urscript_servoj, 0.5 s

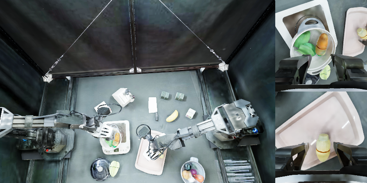R joints 11 17 17 0 54 62, -84 -81 36, 0 2 -100, 63 -78 -2, 56. L joints 5 -15 44 -15 41 -57, -16 153 120, -14 -38 -91, -31 -86 41, 40. Camera -175 1 1009, 42 -1 -91, -6 -100 -2
servoj([0.1900, 0.2954, 0.2937, 0.0081, 0.9418, 1.0877]) # right
rq_move(34) # right
servoj([0.0957, -0.2617, 0.7634, -0.2549, 0.7078, -0.9875]) # left
rq_move(99) # left

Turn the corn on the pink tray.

servoj([0.1922, 0.3123, 0.2969, 0.0078, 0.9351, 1.0894]) # right
rq_move(89) # right
rq_move(100) # left
